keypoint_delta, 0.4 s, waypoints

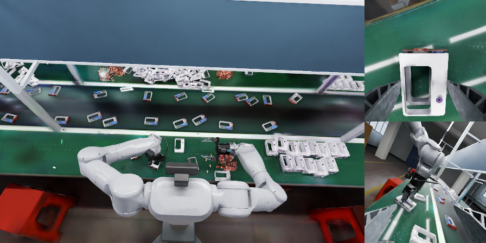R 149 1067 471, -100 0 3, 3 -50 87, 82. L -140 1224 459, 0 100 0, -94 0 35, 63. Camera 1258, 2 85 52, 100 -3 0

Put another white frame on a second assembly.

R500500499499503498500498505 L499502500511501497490501505
